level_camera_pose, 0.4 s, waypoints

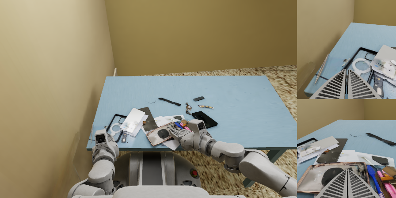R 109 774 550, -54 49 68, 82 15 55, 0. L -196 750 501, -17 53 83, 98 -1 21, 3. Camera 795, 0 71 70, 100 0 0
R527693387446549568582515555000 L451688375483553583598499521003

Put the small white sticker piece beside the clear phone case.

R527693388446549568582515555000 L444688372478553582596500526000
